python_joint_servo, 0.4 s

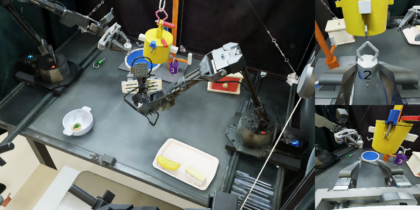R joints 25 26 12 -89 84 130, 10 18 192, 87 48 -8, 48 -88 -1, 50. L joints 44 -20 59 -104 42 130, 128 134 197, -2 -95 -33, -100 3 -5, 30. Camera -772 -386 948, 62 26 -74, 39 -92 0
right.servo_j([0.428, 0.459, 0.213, -1.547, 1.473, 2.266])
right.gripper.move(0.050)
left.servo_j([0.761, -0.345, 1.031, -1.817, 0.727, 2.264])
left.gripper.move(0.030)

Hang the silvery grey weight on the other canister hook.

left.servo_j([0.700, -0.240, 1.003, -2.098, 0.784, 2.436])
left.gripper.move(0.000)
